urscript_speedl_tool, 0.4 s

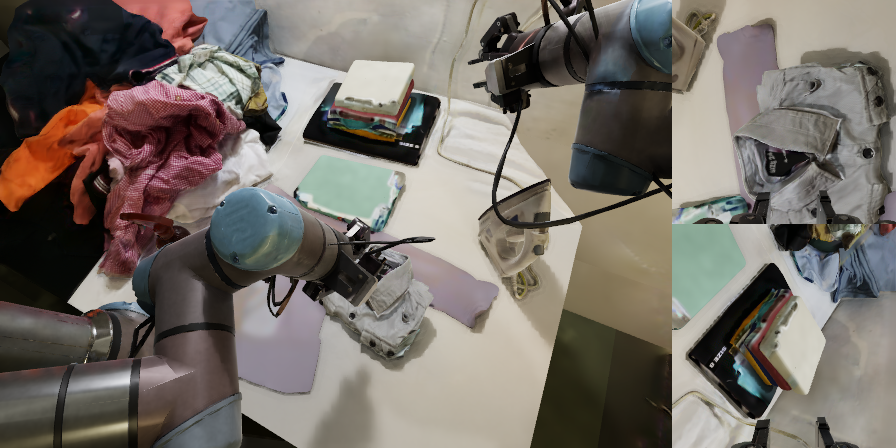R 201 429 541, -29 65 70, -25 -76 60, 32. L -26 576 267, 26 92 29, -63 39 -67, 33. Camera 764, -8 85 52, 100 9 0

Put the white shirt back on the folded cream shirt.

speedl(in_tool([0.002, 0.001, 0.002, 0.00, 0.01, 0.01]), a=5) # right
rq_move(161) # right
speedl(in_tool([-0.003, -0.001, 0.001, 0.01, 0.00, 0.00]), a=5) # left
rq_move(159) # left
